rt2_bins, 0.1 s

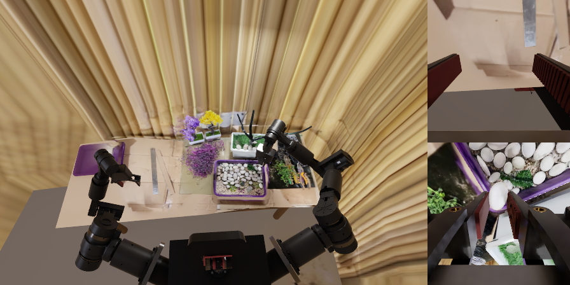R 483 -294 132, 13 -7 -99, 54 84 1, 23. L 377 457 173, 1 -3 -100, -1 -100 3, 86. Camera -118 3 1385, 52 -1 -85, -5 -100 -2

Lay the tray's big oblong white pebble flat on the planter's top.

0 145 123 135 124 117 155 255 128 128 128 128 128 128 0
